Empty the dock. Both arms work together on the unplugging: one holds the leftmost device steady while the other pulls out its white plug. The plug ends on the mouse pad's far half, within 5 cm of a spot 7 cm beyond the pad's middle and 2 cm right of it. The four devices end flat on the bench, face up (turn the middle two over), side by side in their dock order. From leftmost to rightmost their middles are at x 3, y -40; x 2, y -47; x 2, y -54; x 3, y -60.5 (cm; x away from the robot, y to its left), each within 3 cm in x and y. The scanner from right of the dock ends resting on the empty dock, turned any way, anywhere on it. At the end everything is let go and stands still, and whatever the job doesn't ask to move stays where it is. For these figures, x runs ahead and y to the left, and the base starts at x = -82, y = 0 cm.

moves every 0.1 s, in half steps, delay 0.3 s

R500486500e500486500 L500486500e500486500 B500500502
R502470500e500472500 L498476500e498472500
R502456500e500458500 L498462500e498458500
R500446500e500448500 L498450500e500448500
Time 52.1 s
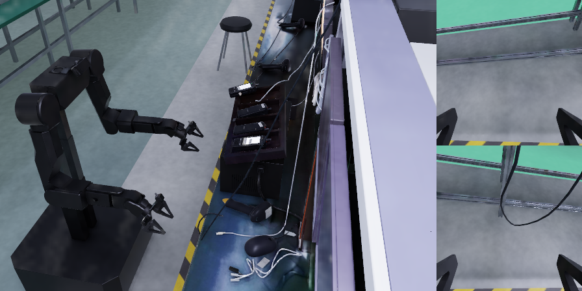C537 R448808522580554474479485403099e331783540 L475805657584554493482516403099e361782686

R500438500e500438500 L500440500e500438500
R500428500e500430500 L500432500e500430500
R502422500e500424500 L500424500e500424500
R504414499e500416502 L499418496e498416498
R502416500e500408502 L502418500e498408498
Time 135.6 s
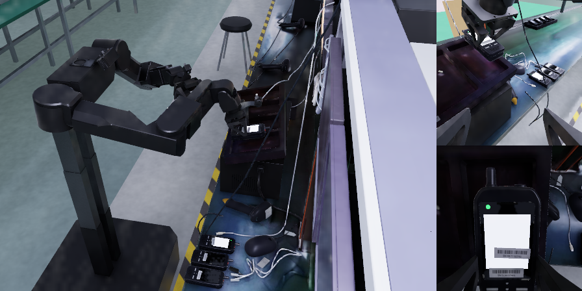C537 R521707538543590497486503401053e459663483 L478698583555526420418499443072e410713681

R458516376498498502490
R455536370501500506490
R455550368501502508490
R455556370501504508490
R456558374502504510490
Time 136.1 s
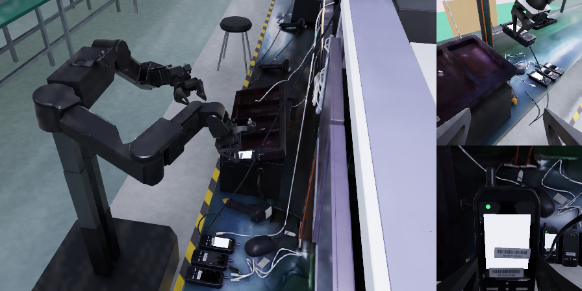C537 R513711504542590494485500401053e445663455 L478698582555526420418499443072e410713681

R454564376502506510490
R456566374502506510490
R458566374502506512490
R460566365500510510490
R460566363500512510490
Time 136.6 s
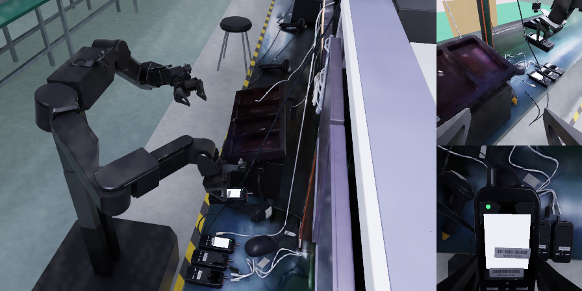C537 R501729474533594496487501401053e424671436 L478698582555526420418499443072e410713681

R456568364500510512490e433520468
R457568362500510510490e438520475
R457568360500512510490
R458572363500512510490
R461576369498512509490
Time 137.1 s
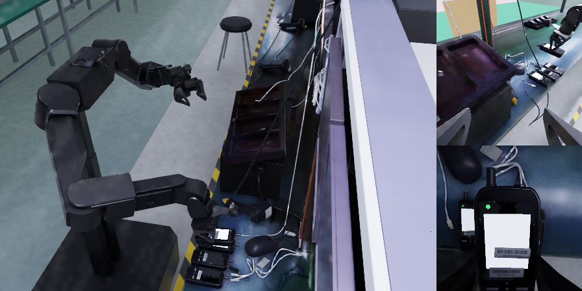C537 R493745450526597497486501401053e412675429 L478698582555526420418499443072e410713681

R468576404498512509490
R474572436497510507490
R487570472
R495578497
R498564511e518542519
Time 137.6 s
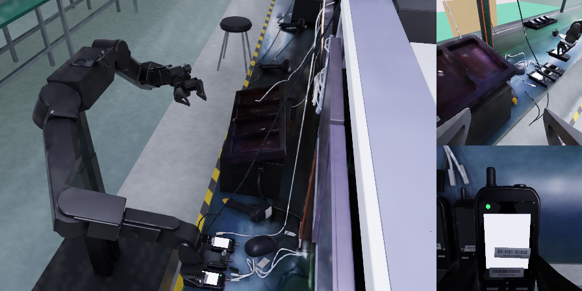C537 R485762425521598495480499402053e407681428 L478698582555526420418499443072e410713681

R497544505e511532514
R502524498
R505516493
R508506498
R507500503
